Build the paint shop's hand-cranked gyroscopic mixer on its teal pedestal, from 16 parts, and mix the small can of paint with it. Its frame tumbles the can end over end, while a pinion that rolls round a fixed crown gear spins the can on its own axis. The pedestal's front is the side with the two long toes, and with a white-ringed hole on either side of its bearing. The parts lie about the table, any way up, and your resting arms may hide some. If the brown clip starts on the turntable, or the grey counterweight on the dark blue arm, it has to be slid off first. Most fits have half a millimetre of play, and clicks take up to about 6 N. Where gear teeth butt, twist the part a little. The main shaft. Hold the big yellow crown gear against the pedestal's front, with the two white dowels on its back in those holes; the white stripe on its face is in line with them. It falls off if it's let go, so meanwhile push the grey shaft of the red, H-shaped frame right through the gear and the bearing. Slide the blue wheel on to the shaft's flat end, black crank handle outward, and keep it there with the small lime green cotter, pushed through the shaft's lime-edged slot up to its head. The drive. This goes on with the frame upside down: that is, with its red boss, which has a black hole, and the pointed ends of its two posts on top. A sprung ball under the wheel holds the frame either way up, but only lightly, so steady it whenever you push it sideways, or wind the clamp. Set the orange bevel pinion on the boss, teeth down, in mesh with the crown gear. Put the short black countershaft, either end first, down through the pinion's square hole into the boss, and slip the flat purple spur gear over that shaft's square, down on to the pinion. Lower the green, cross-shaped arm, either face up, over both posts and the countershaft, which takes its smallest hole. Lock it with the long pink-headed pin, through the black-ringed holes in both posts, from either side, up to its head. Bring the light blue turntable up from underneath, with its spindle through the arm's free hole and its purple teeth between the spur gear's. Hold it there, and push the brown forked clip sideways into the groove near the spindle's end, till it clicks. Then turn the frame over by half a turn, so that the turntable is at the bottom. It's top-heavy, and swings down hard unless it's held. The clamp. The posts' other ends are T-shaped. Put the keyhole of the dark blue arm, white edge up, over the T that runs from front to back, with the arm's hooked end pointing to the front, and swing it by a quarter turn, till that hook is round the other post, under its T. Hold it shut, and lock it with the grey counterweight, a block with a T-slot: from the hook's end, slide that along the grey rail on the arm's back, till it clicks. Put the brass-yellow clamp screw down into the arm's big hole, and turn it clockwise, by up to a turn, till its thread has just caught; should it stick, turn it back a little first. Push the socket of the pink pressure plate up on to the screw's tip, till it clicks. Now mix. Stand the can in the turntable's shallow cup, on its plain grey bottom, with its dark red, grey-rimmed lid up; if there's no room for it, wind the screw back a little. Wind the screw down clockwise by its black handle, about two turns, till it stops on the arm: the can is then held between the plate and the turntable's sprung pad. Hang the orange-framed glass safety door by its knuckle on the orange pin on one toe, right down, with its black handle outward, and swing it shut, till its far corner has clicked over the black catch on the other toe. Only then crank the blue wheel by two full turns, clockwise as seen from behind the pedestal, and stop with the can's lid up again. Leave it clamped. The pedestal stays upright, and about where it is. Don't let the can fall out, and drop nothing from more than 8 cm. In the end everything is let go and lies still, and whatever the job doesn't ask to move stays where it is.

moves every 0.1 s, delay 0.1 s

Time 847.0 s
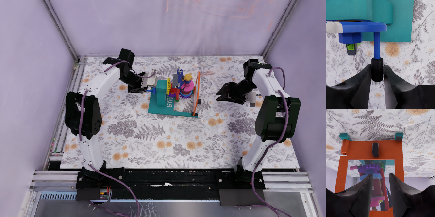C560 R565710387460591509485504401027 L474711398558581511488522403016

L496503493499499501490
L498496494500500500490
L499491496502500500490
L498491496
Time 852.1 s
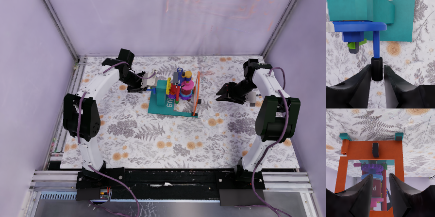C560 R565710387460591509485504401027 L473708395557582511488521403043

R486455502512499506500 L503506507503500500500
R487455502513499506500 L503511512504501500500
R485447502514499507500 L504512512503501500500
R483446501514499507500 L503512513503501500500
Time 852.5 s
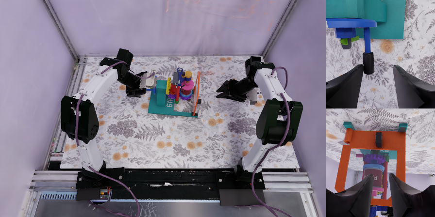C560 R563702388458589518486513402027 L472706394557581512489522403045

R485456501511499506500 L504513512503501500500
R483452499512499507500 L503512512503501500500
R483449498512499508500 L503512511
R485456498510499507500 L502512511
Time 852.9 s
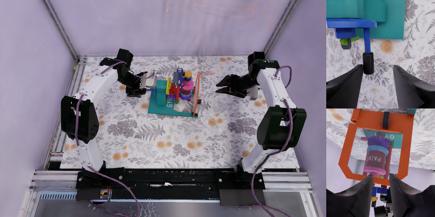C560 R561693388454585525486521403027 L472706394557581512489522403045

R486459498509499507500 L502506510
R487465497508499506500 L500499508
R489474497506499505500 L498485505504500499500
R490478497505499504500 L497474504504500499500
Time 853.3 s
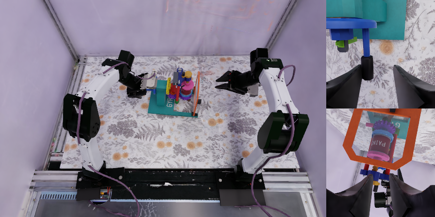C560 R559686389451582530485526405027 L473710395556582510489520403045

R492481498504499503500 L494462500504500499500
R493482499504499503500 L490453497504500499500
R493483499504499503500 L489457496504500499500
R493484498504499503500 L485462491504500499500
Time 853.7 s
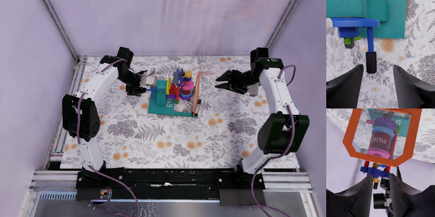C560 R558684389450581531485527405027 L471704395556582511489520403045

R494486498503499502500 L485465489504501499500
R496489498 L485464489505501498500
R498493500 L487465491506501498500
L489467493506501497500
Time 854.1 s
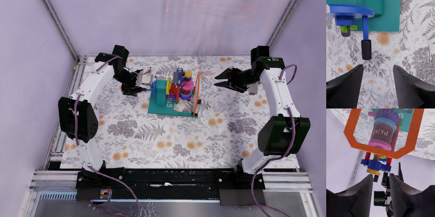C560 R557680388448579533485530406027 L467701392555583509489518402045

R500503500 L493469495506501497500
R500503500 L494471495506501497500
R500503500 L494471496506501497500
R501503500 L494470495506501497500
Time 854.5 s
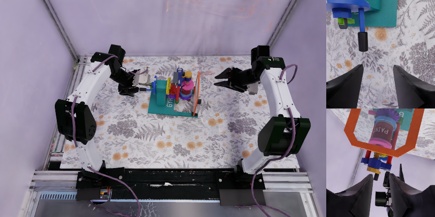C560 R557680388448579533485530406027 L465699390555583509489518402045

R501503500 L494471496506501496500
R501503500 L496472497506501496500
R501503500 L499473499506501496500
R501503500 L501474499506502496500
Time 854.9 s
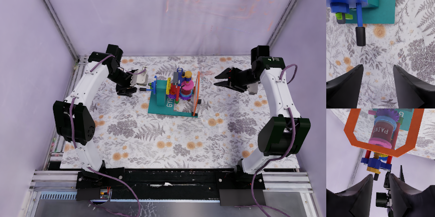C560 R556680388448579533485530406027 L463698389554584509489518402045

R501503501 L502474500507502496500
R501503500 L502475500506501496500
R501503500 L502478500506501496500
R501503500 L501484500504501497500
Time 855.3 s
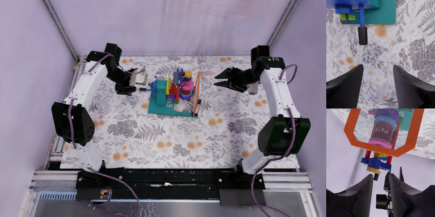C560 R556680388448579533485530406027 L463693389556582512488522403045

R501502500 L501494499
R501503500
R501503500 L500505500
R501502500 L500505501
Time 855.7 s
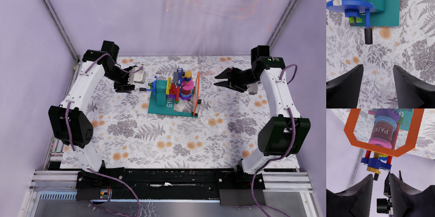C560 R556680388448579533485530406027 L463690389558581514488525404045

R500502500 L500505501
R501502500 L500505501
R501502500 L500505501
R500502500 L500505501
R500502500 L500505501
R500502500 L500505501
R500502500 L500504501
R500502501 L500503501
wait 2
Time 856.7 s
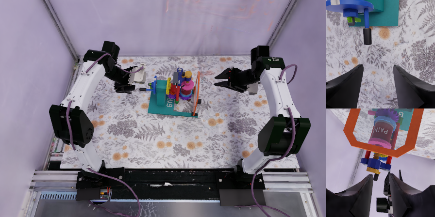C560 R556680388448579533485529406027 L463691389557581513488524404045

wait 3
R499500501503498498500 L503503501501497503500
R497500501505495495500 L507507503502494506500
R492500502510490491500 L513511506504488510500
R488500503514486487500 L518515508506483513500
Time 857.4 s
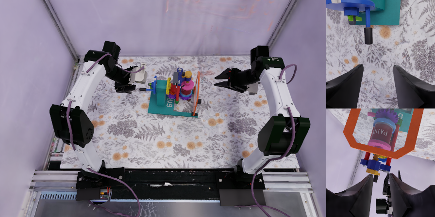C560 R556681388450580532488530405027 L465693390554583514490523403045

R487498505518483485500 L521511510510478512500
R488496507520482484500 L519503514514473510500
R490494508521481483500 L517494516518470506500
R490492509522481483500 L517485518521469503500
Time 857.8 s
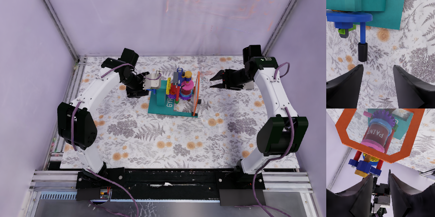C560 R552683388455583533509541409027 L473701390540588525502526403045

R489490510523481482500 L518481516523469499500
R489487511524481482500 L520479515523469496500
R489483513525481482500 L520477512523469492500
R490481514526482483500 L520474511524469489500
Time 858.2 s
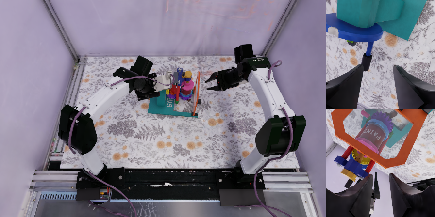C560 R547685387461585536532549419027 L480701391530584545522540411045

R490477515527482483500 L520472508524470486500
R490476515527482483500 L520469506524471484500
R490473515527482483500 L520466504524472481500
R489470515528482483500 L519465502523472479500
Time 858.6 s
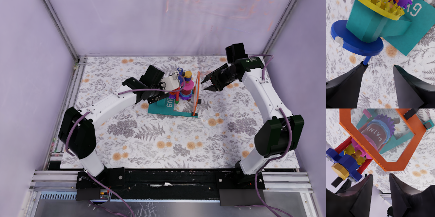C560 R543685389466584542554554435027 L488700390524574562543549424045

R489467516529483483500 L518465499522473477500
R489466516529483483500 L517464497522474475500
R489463516529483483500 L516464495522475474500
R489459516530483484500 L515464494521476473500
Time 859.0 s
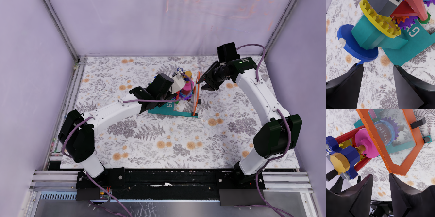C560 R539684390471582549573552455027 L494698387521561576563551441045

R489457516530484484500 L516469495521477471500
R488456515530484484500 L518474497520477470500
R489455514529486485500 L520489501518479471500
R490454514528488487500 L523500506516481473500
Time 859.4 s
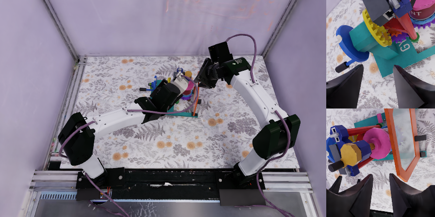C560 R535681391475578557587545477027 L501696384520547586580543458045

R493454513527490489500 L523512510515483475500
R493453512526491490500 L522525509513484477500
R492451512526491490500 L521529505512485477500
R491451511525491491500 L520522503513486476500
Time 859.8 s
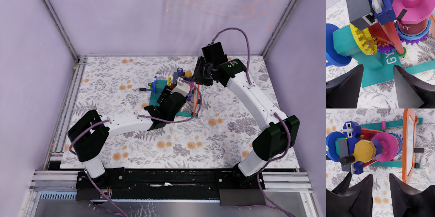C560 R532678392477573564593535493027 L508707385516538591590533470045

R490452511526491491500 L518518500513486474500
R491454510525492492500 L513514498513487475500
R492455509524493493500 L509511497512487476500
R495459508521495495500 L506506497511489479500
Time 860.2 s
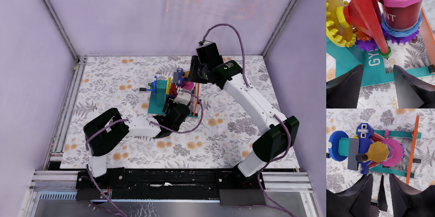C560 R528674393477567571597525507027 L513718384515530594596520479045

R494465507522494493500 L503502497510490481500
R492470507523494492500 L501500497509491483500
R491474505522494492500 L499498497507491486500
R491474505521495493500 L498496497506493489500
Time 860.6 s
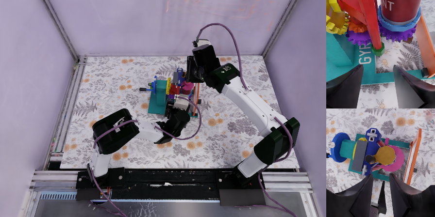C560 R525673393478561576597514517027 L515722384513523596598510484045

R493472506521496494500 L497494497505494491500
R494471505521496494500 L497493497504495493500
R494471504521496495500 L496494498504495495500
R495469504520497496500 L496495497503495496500
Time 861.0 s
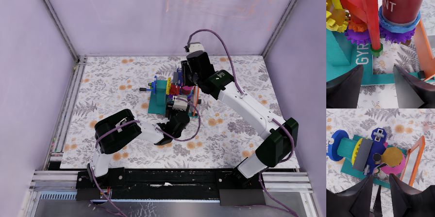C560 R523674392478556580597504524027 L515722384513521597599506486045

R496469504518498497500 L496495497503495497500
R498469505516499500500 L496497497502496497500
R500470505513500502500 L497498498502497498500
R501471504511501504500 L497499500
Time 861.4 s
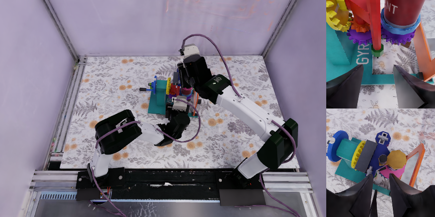C560 R521673392478551583596495528027 L515720383510519598599503489045

R501471504510502504500
R501472503510502505500
R501472503509501505500
R500475502508501505500 L501502500
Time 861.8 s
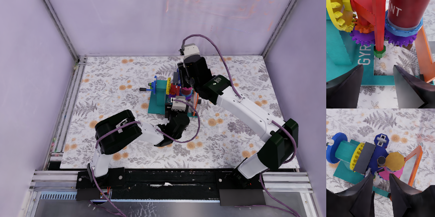C560 R521671393478548585596494527027 L514720383509517598600502491045

R500482502506500503500 L501502500
R499492502503500501500
R498500502
R498503500
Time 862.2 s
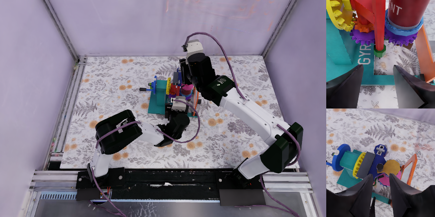C560 R522665393477542588596496527027 L514720383509518598600502491045

R498504500
R499504500
R499504501
R500504501
R500503501
R500503501
R500503501
R500503501
hold
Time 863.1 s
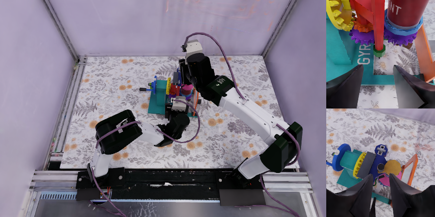C560 R521666393477542588596495527027 L515720383509518598600502490045

hold
hold
hold
hold
hold
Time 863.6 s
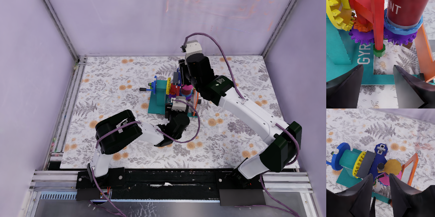C560 R521667393478543588596495527027 L515720383509518598599503490045

R499498499
R499502504 L500502507
R500508509500501501500 L500505513
R499512513 L501508519
R497514515 L502506523
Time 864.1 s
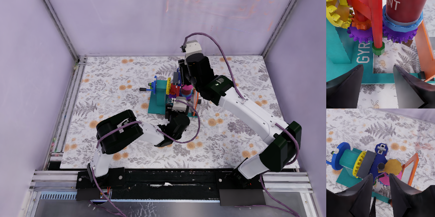C560 R521668394478544587596495527027 L515724384510520597599505489045

R498513515 L502501524502500497500
R498510512 L503496520503500496500
R498509510 L504494517503500496500
R498509508 L504494515503500496500
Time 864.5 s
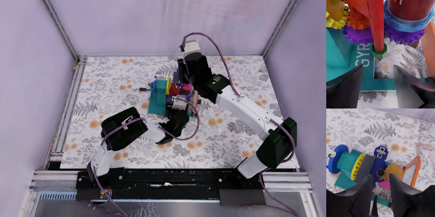C560 R520669397478543587596495527027 L515727388510521597599505489045

R499512508 L503494516503500497500
R500513508 L501495516502499497500
R500513507 L500495515502499497500
R500513507 L501495515502499497500
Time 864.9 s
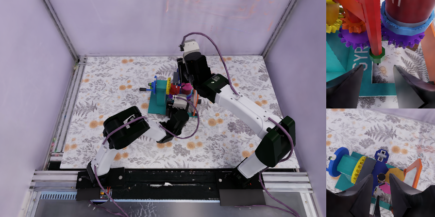C560 R520670399478543588596496527027 L516728391511520597599505488045

R500512505 L500494512503499497500
R501511504 L501494510503499497500
R501510503 L500492509503499497500
R501510503 L500491508502499497500
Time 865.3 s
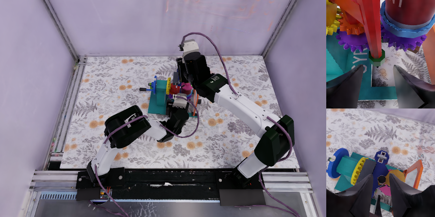C560 R519671400477542588596496527027 L516729392511520597599505488045

R501509502 L500491508502499497500
R501505502 L500491508502499497500
L499491507502499497500
L500493505502499497500
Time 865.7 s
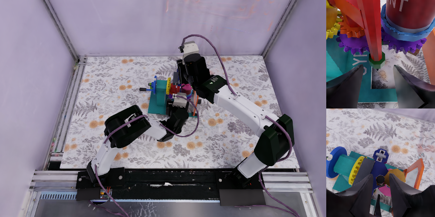C560 R520673400478543588596496527027 L516728393511519598599504489045

L500496502501499498460
L501497500501500499460
L501499500500500500467
L500499500500499500479
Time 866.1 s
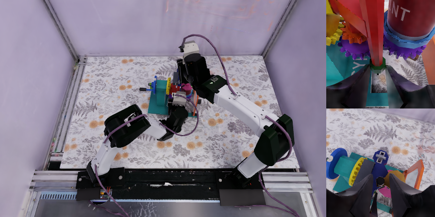C560 R520673400477542588596496527027 L516727394511518598599503489023

L500499500500499500478
L500499500500499500478
hold
hold
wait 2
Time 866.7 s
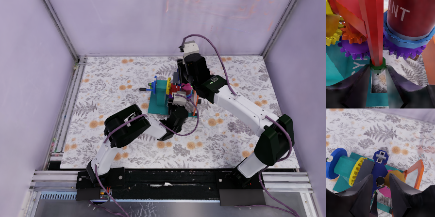C560 R520673400477542588596496527027 L516727394511519598599503489023

R500501499500500500495
R500501499500500500495
R500501499500500500491
R500498500500500500491
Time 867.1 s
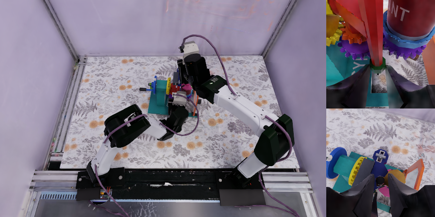C560 R520674400478543588596496527023 L516727394510519598599503489023

R500498500501500500491
R500498500501500500492
R500498500501500500493
R500498500501500500494
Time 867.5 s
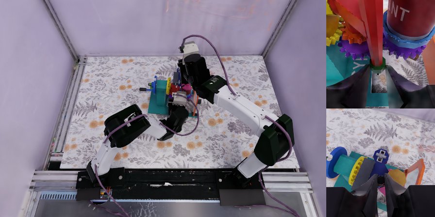C560 R520674400477543587596496527012 L516727394510519598599503489023

R500498500501500500495
R500498500501500500495
R500498500501500500506
R500498500
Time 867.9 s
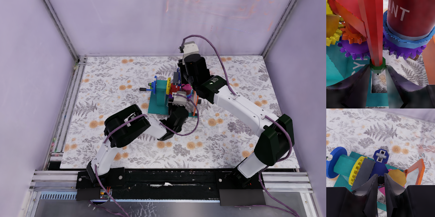C560 R520674400477543587596496527012 L516727394510519598599503489023

R500498500
R501498500
R501498500
R501498500
R501498499
R501498499
hold
R501498499
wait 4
R500497502
R499496504501501501500
R499495507
R499493509502502502500
R500492512503502502500
R501492515503503502500
R501491515503503502500
R503491518503504502500
R505491520503504501500
R505491520503504501500
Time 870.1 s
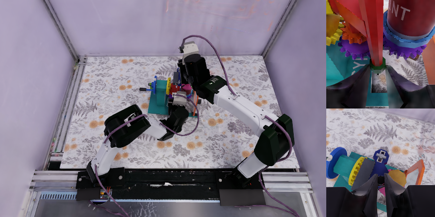C560 R520674401477542588596496527012 L516727394510519598599503489023

R506491520503505501500
R508491520503505501500
R508491519503505501500
R508491518503505501500
